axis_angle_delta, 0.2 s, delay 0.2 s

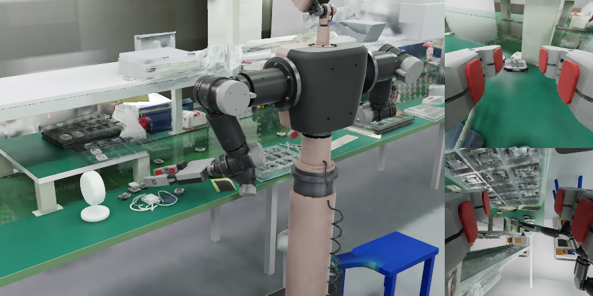R 380 -291 119, 16 79 -59, -98 20 -1, 105. L 550 337 46, 81 51 -28, 53 -85 0, 64. Base. Camera -1150 1214 860, 76 -55 -34, -58 -81 0

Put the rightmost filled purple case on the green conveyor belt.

right position: 0.0 0.0 0.0; rotation: 0.81 0.06 0.59 0.1; gripper: 10.5
left rotation: 0.69 0.60 -0.41 0.1; gripper: 5.9
base: 0.0 0.0 0.0
